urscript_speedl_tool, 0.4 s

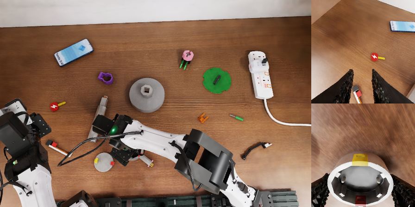R -96 886 162, 0 100 -1, 61 1 79, 80. L -399 730 224, -41 65 64, 84 0 54, 31. Camera 906, -1 94 35, 100 1 0

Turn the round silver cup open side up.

speedl(in_tool([0.028, -0.006, -0.044, 0.03, 0.13, -0.01]), a=5) # right
rq_move(3) # right
speedl(in_tool([0.000, -0.001, 0.000, 0.01, 0.00, 0.00]), a=5) # left
rq_move(171) # left
